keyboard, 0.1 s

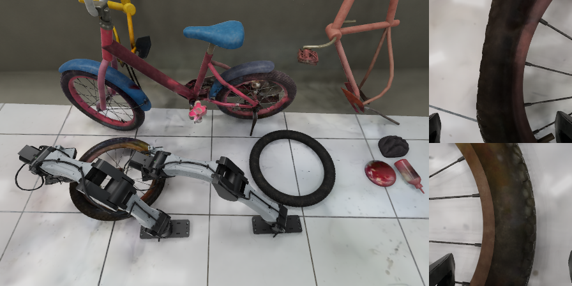R -246 900 417, -21 90 38, 97 14 22, 88. L -571 828 360, -25 95 21, 96 21 21, 87. Camera 980, 0 85 53, 100 0 0

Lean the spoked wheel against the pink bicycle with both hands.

R> a5 f13 w5 x1 L> a4 f14 w3
